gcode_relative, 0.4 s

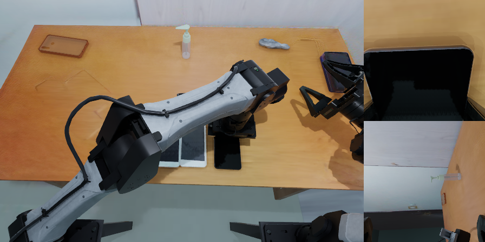R 358 -326 158, 78 63 -2, -3 1 -100, 94. L 269 -129 14, 1 -2 -100, -7 -100 1, 74. Camera 49 -1 554, 43 0 -90, 1 -100 0

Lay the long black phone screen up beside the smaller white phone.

T1 G91 G1 X0.0 Y0.0 Z0.0 A0.0 B0.0 C0.0 S93.8
T2 G91 G1 X0.9 Y1.2 Z0.8 A0.0 B0.0 C0.1 S58.9
